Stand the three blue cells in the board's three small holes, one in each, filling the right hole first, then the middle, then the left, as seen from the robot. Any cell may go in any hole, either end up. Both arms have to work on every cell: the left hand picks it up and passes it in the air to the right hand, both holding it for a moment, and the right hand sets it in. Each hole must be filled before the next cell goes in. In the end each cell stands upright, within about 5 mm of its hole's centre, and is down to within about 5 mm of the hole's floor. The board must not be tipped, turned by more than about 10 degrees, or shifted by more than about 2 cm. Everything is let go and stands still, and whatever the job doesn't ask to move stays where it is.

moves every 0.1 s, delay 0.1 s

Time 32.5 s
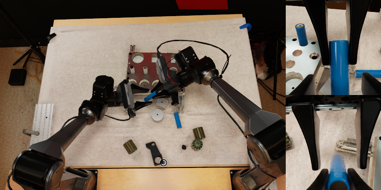C568 R488710335426564480478505597018 L484712332590538518521497402044

R514503524499507486490 L491498482493487505500
R516507531499509480490 L504505480489481507500
R518511533499510478490 L511509483488478508500
R521513530498510477490 L515511487488477508500
R523512529498509476490 L516510490489477508500
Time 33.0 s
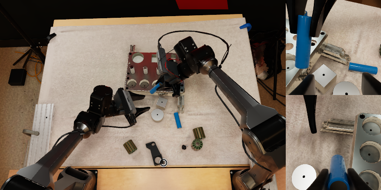C568 R493712346441580487489507599018 L484713325581549532542489410044

R526510526498509476490 L517510491489477508500
R528508525498509476490 L517510491489476508500
R531507523498509476490 L517511491489476508500
R533506522498508475490 L517509493489476508500
R527513516498506482490 L517508495490476508500
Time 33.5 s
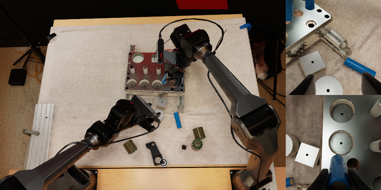C568 R504715357468595493502508600018 L492717319563563545568483429044

R521520511498503490490 L517511495489476509500
R512517506498502496490 L517513494489476509500
R507512503 L517513493489476509500
R504508502 L517513493490477509500
R503507501 L516513493490477510500
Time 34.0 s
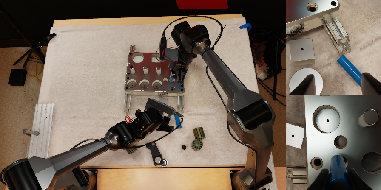C568 R508718359475597492505509599018 L501720316541576550588482456044

R503507501 L516513493490477510500
R503507501 L516513492490477510500
R503505501 L515513492490477510500
R503504501 L514514491490477510500
R502502500 L508510494494484508500
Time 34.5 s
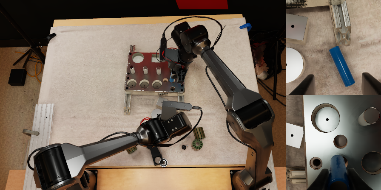C568 R509720359476597492506510599018 L509725312516587546598488487044

L506509494495486507500
L506508495496487507500
L508508495496486507500
L504506496497490506500
L502505497498492505500
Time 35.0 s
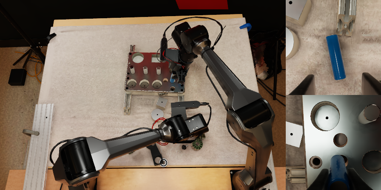C568 R509720359476597491506510599018 L513728310502592540600495506044

L502505497498493505500
L504505496498493505500
L505506495497493505500
L505507495497493505500
L503506495497494504500
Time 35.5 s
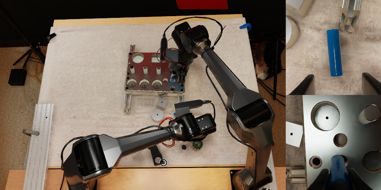C568 R509720359476597491506510599018 L515729309496593537599498516044

L501504496498496503500
L499502497499498503500
L499501498
hold
hold
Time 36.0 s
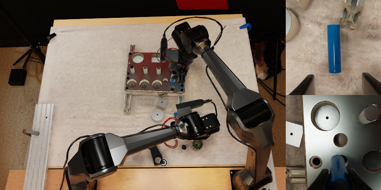C568 R509720359476597491506510599018 L516730308492594534598501521044

hold
hold
hold
hold
hold
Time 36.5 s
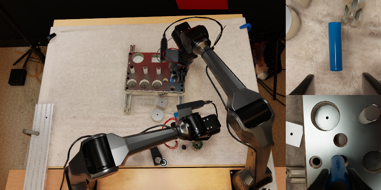C568 R509720359476597491506510599018 L516731308491594534598502520044

hold
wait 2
R499503501 L498508509
R499506502 L496517517
R499507502 L496527518
R500507501 L495532516
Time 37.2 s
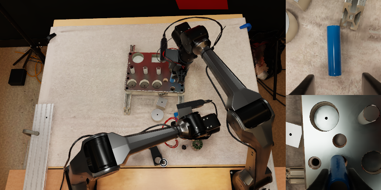C568 R509720360476597492506510599018 L516734311491593535598502521045

R500507500 L495526510
R502506500 L496520507
R503504501 L497515506
R504503503 L497512505
R506503504 L497510504
